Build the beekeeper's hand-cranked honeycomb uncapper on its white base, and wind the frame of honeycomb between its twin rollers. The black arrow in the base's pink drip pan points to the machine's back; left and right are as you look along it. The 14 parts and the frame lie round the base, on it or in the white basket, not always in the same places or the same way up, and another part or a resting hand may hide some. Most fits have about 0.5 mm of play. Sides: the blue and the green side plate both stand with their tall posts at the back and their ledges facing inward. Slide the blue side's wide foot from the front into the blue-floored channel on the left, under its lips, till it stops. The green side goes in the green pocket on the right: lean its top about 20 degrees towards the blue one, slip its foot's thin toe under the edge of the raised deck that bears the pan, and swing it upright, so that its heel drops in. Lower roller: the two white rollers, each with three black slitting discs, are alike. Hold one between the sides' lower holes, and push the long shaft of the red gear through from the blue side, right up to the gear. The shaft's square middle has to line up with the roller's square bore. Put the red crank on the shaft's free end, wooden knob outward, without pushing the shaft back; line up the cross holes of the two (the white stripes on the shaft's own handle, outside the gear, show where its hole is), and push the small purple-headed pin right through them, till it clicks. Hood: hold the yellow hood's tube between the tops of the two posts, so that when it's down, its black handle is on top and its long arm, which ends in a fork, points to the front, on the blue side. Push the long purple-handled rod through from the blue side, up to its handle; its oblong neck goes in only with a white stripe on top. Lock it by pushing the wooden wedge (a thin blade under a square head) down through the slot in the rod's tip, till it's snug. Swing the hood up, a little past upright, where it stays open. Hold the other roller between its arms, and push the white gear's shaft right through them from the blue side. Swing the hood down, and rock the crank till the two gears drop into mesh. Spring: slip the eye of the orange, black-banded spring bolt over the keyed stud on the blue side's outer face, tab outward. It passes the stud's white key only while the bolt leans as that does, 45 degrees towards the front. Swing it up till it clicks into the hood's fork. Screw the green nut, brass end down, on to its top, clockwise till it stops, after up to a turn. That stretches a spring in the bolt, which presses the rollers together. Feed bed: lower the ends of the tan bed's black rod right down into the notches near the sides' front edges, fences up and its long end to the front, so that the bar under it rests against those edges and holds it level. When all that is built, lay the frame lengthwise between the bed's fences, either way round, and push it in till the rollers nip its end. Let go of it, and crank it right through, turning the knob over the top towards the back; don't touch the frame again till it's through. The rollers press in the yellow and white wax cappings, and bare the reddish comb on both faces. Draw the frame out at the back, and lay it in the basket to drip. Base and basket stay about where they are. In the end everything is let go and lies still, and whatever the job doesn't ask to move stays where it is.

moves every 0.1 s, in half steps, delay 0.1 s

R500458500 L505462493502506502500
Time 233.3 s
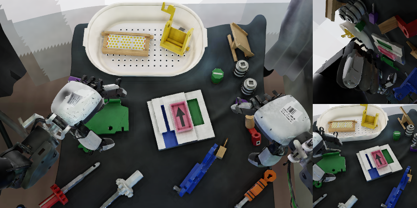C568 R549693309445583507532529410093 L472691317590542490523472593095

R502416498 L513424487502514504500
R518386502504512502460 L522432480511530509500
R537386504506524499460 L524464475518542514500
R540390502506530501470 L536490462520556518460
R536388498506528503485 L551500452520566520460
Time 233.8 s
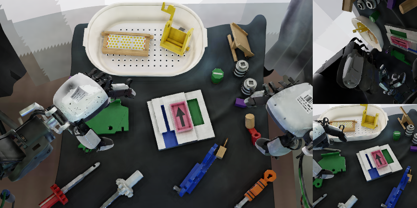C568 R552671310445582515521531407058 L478680311581550469550468580085

R524430497502518504494 L557498454524568520460
R512470497500508502500 L557498454526570521460
R504500496 L557496454526570519470
R497504494 L559496453526572519482
L561496453526572519494
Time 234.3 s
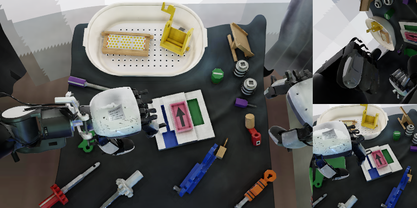C568 R555662309446581521513533407053 L490679299543569441590471533027

L565494453526574517500
L567494451526574517500
L567494449526574517500
L563494449522570516500
L559494451518564514500
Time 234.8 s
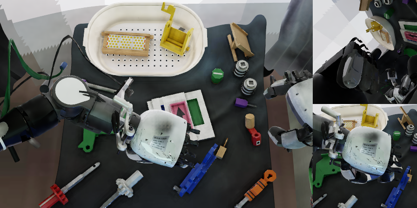C568 R555662309446581521513533407053 L503678288496583444595486473027

L552496458515554512500
L544498463513548511500
L537498468511540509500
L531498473509534507500
L518500482504522504500
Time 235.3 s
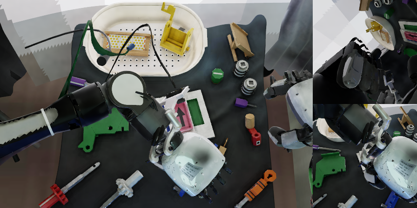C568 R555662309446581521513533407053 L512677281473587458582498443027

L509502489502510502500
L503502494
hold
hold
hold
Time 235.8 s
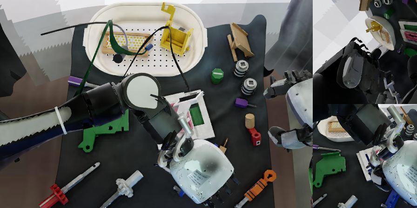C568 R555662309446581521513533407053 L514677280469587461578500437027

L497526494
L497550492
L495562488
L493556491
L495540494
L497534494
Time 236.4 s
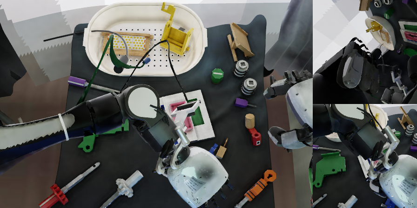C568 R555662309446581521513533407053 L513688279469587462578500437027

L499530494
L497526494
L497522494498500498500
L498518496
L498516496
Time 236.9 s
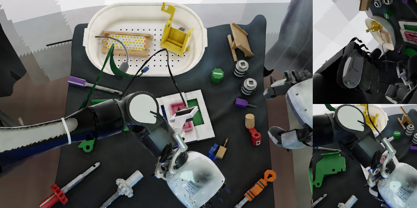C568 R555662309446581521513533407053 L512693278470587462578500437027

L498516496
L497518494
L497514494
L500508496498500502474
L502504498500500500474
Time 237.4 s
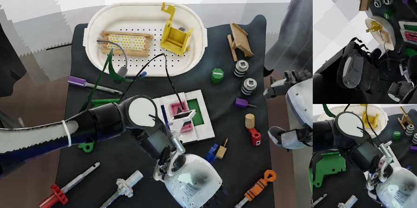C568 R555662309446581521513533407053 L512696278469587462578500437022

L502502498500500500485
hold
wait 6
L498482498
L496464498
L496452498
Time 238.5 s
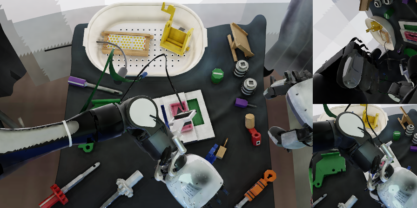C568 R555662309446581521513533407053 L512694276468586461578500437007

L500446504
L500466504
L500482504
L498494502
L500494502
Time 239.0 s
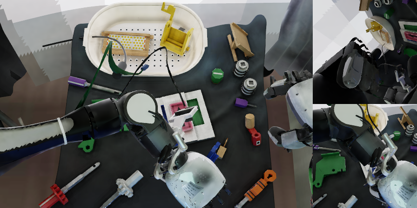C568 R555662309446581521513533407053 L512688277469587461578500437007

L500494502
L500494502
L500494500
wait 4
L497498510500486500497
L496498519500470500497
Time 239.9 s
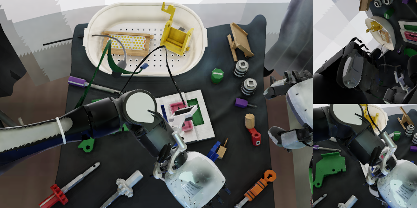C568 R555662309446581521513533407053 L512687277469587461578500438007

L493496527502462498497
L489498527502460498497
L487498528502460500497
L487498528502462500497
L489498529502462500497
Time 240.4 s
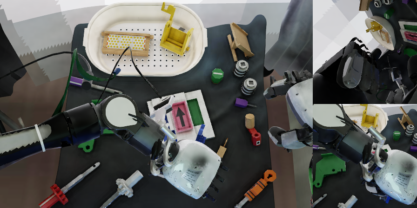C568 R555662309446581521513533407053 L510686283485587453594499467007

L489498527502462500497
L489498527504462498497
L489498527504462498497
L487498530502462500497
L487498530504464500497
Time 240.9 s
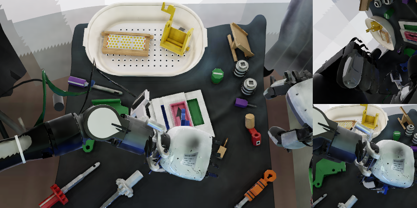C568 R555662309446581521513533407053 L509685289502587451600498499007

L492500519504476500497
L495508511504486500497
L499514506502492500497
L498518504500492500497
L498518504500492500497
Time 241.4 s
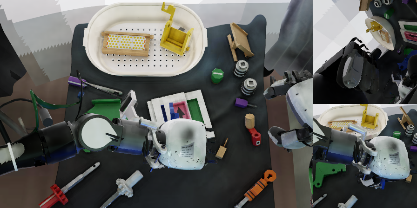C568 R555662309446581521513533407053 L508686292508588453599497512007

L501518506500492500497
L500518504500492500497
L500514504500494500497
L498508502
hold
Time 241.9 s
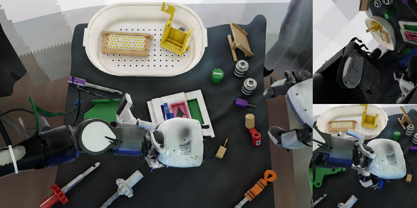C568 R555662309446581521513533407053 L507689293511588454598497519007

hold
hold
hold
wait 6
L502506500500498502497
L504510502500494502497
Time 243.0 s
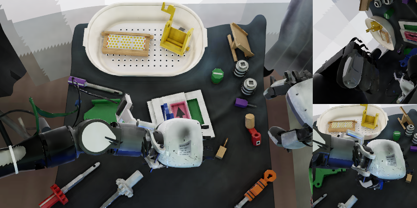C568 R555662309446581521513533407053 L507689293512588454598497520007

L506514501498494502497
L506514499
L504508500
hold
hold
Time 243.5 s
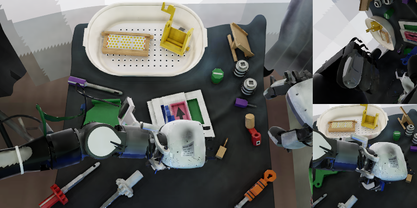C568 R555662309446581521513533407053 L508692293511588453598499522007

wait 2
L504500502
L508502503
L506506501
L504508502
L500506502500498500497
L496502504
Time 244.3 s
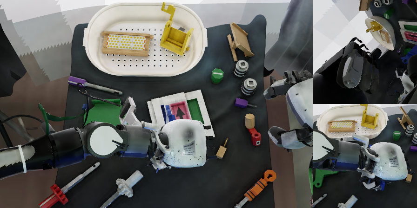C568 R555662309446581521513533407053 L508693294512588453598499522007

L496502502
L496500502
L496500502
L498500502
L501500506
L503500508502502500497
L499500512
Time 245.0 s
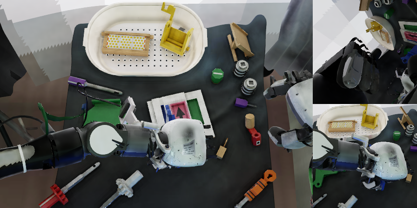C568 R555662309446581521513533407053 L508693294512587453597499522007

L500500500
L500500500500500500497
hold
hold
hold
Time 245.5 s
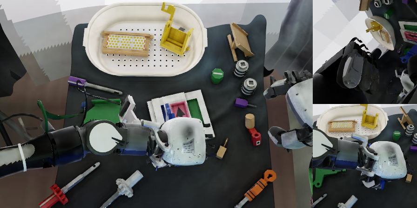C568 R555662309446581521513533407053 L508693295512588453598499522007

L500500504
L499500508
L499500506
L500500504
L500500504
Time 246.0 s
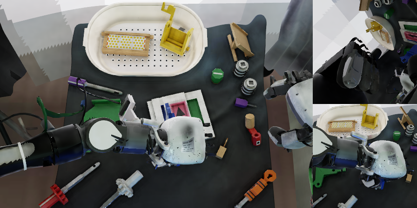C568 R555662309446581521513533407053 L508693295512587452598499522007

L500500504
L500500504
L500500504
L500500504
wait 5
L498498502
L496496500
L496494498
L498496496
L502496496
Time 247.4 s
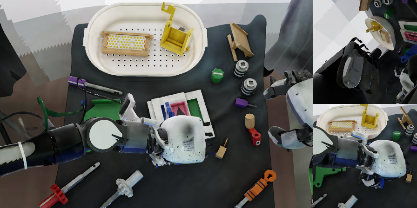C568 R555662309446581521513533407053 L508693295512587453598499522007

L502496496
L502496496
L502496496
L502496496
L502498498
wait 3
L500498498
L498496500
L499498506
L497500512
L497500512
L496502517
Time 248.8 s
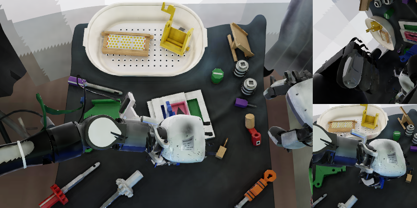C568 R555662309446581521513533407053 L508692296512587452598498521007

L494502521
L494502521
L500500500500500500497
L500500500
hold
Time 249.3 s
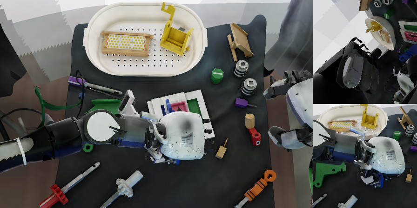C568 R555662309446581521513533407053 L508691296512586450598498520007

L499502506
L498502504
L500494498
L501488490
L501488490
L501494492
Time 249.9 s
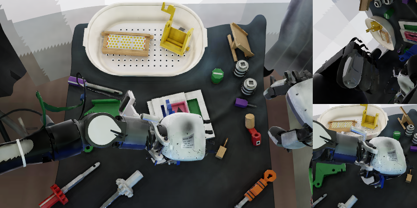C568 R555662309446581521513533407053 L508690295512587452598498520007

L500500496
hold
L500502496
hold
L500502496
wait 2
L499506494504498500497
L497508490508498499497
L497508490508498497497
L497508490510496497497
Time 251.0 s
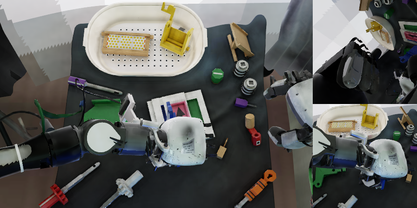C568 R555662309446581521513533407052 L508691294513589456598496520007

L495510492512494497497
L495508494508496499497
L496504496
hold
L496500502
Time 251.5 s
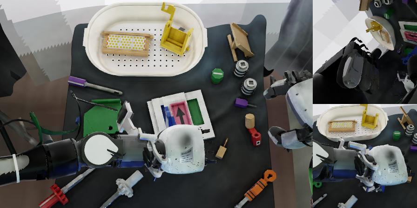C568 R555662309446581521513533407052 L508692293515591461597494523007

hold
hold
hold
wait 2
L504502504
L511504505
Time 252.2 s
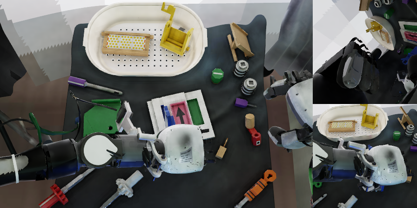C568 R555662309446581521513533407052 L508692293515591461597494523007

L508508503
L504510504
L500508500
L496506502
L496504502
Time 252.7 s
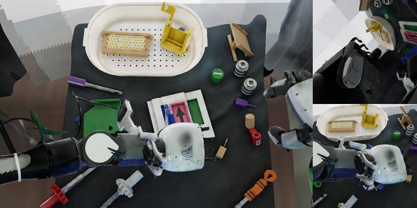C568 R555662309446581521513533407052 L508693294515591462597493523007

L496504500
L496504500
hold
hold
hold
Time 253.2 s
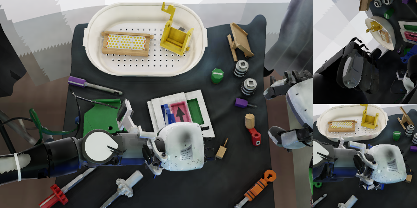C568 R555662309446581521513533407052 L508693295515591462597493523007

hold
L500500500
hold
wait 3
L502500504
L503498506502502498497
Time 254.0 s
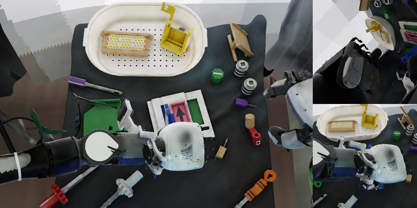C568 R555662309446581521513533407052 L508693295515591461597494523007

L501500510
L499498510
L500500500
hold
hold
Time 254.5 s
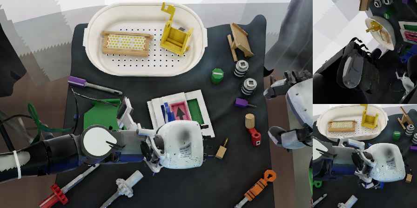C568 R555662309446581521513533407052 L508693295516591461597493522007

hold
hold
hold
hold
L500498504498500500497
L501498508
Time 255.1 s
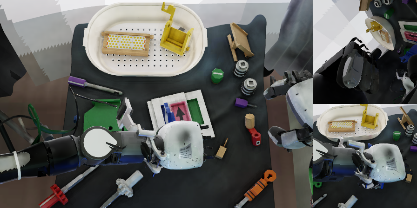C568 R555662309446581521513533407052 L508693295516591461597493522007

L499498510
L501498508
L501498506
L501498506
L501498506
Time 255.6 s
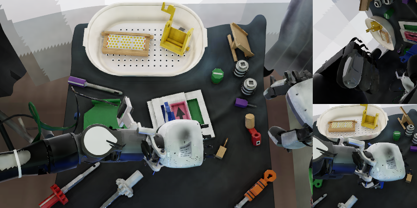C568 R555662309446581521513533407052 L508693296515591460597493522007

L501498506
L501498506
L500498504
hold
hold
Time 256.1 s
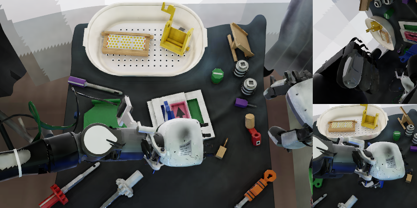C568 R555662309446581521513533407052 L508693296516591461597493523007

hold
L498500504
L497498506
L497498510
L495498513
L496498515
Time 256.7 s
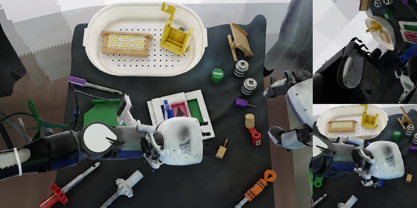C568 R555662309446581521513533407052 L508693297515591460597493522007

L498500516
L498500516
L500500500500500500497
hold
hold
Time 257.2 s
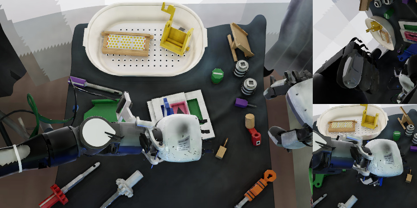C568 R555662309446581521513533407052 L507693298515590459597493522007

hold
hold
L499500508
L498500514
L498498516
L500500500500500500497
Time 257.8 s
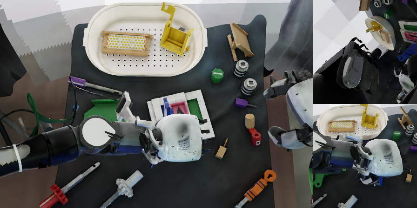C568 R555662309446581521513533407052 L507692298515589458598493521007

hold
hold
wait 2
L499500506
L497500510
L497500510
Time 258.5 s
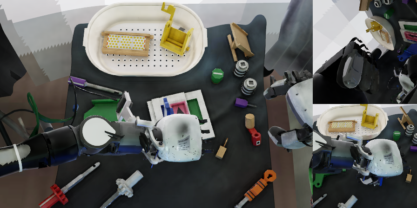C568 R555662309446581521513533407052 L507693298515589458598493521007

L499500510
L499500510
L499500510
L499500510
L497500508
L499500508
L499500510
L499500508
L495498507
L493494507
L495496507
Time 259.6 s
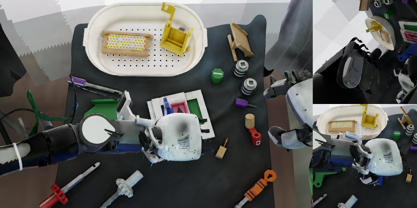C568 R555662309446581521513533407052 L507693298515589457598493521007

L498496504
L498496502
L498496502
L500496502
L500496502
L500496502
L500496502
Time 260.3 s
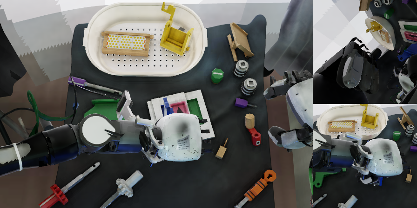C568 R555662309446581521513533407052 L507692298515589458598493520007

hold
hold
hold
hold
L498500500
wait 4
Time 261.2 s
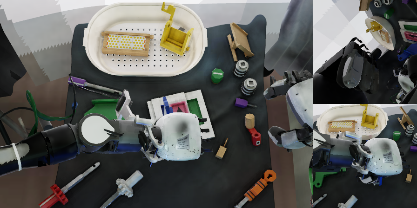C568 R555662309446581521513533407052 L507692298515590458598493520007

hold
L498504498
L498506498
L498506498
L498506498
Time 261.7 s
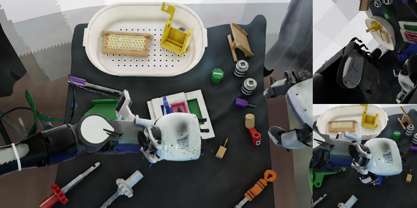C568 R555662309446581521513533407052 L507692298516590458598492520007

L498506498
L498506500
L498506500
L498504500
hold
hold
L498502500
L498500500
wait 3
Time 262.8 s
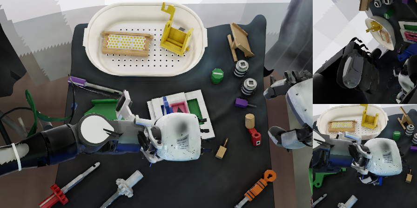C568 R555662309446581521513533407052 L507692298515590458598493520006

hold
L502502500
L508504501
L508504501
L504502502
L500502504
L500502504
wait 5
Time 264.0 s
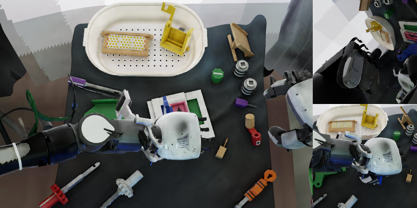C568 R555662309446581521513533407052 L507692299516590458597493521006

hold
L505498489
L505498489
L503498490
L503498492498502500523
L503498494498500500523
L502498496500500500517
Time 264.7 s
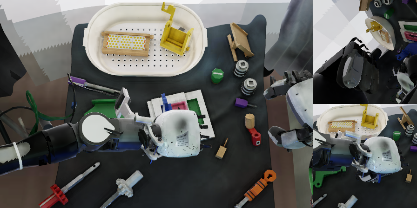C568 R555662309446581521513533407052 L507693301515590460597493522010

L502500496500500500511
L502500498498500500508
L500500500500500500507
L500500502500500500506
L500500500500500500505
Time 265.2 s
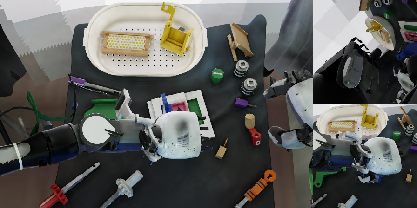C568 R555662309446581521513533407052 L507693300515590460597494522020

L500500500500500500505
L500500498500500500505
L500500500500500500505
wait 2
R483514494513488491460 L487460507
R466526487524478481460 L475422515
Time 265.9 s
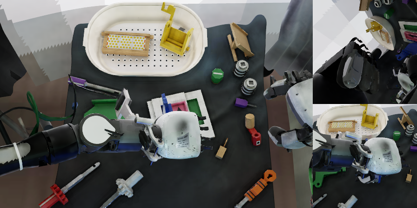C568 R555663309448582523516536408041 L507691299515589457597494522020

R447544475533468472462 L447410534506502499500
R437548471539464470480 L422422542508498499500
R432554469543462469493 L406434538
R430558469545460469500 L403440534
R428560467545458469500 L401446535
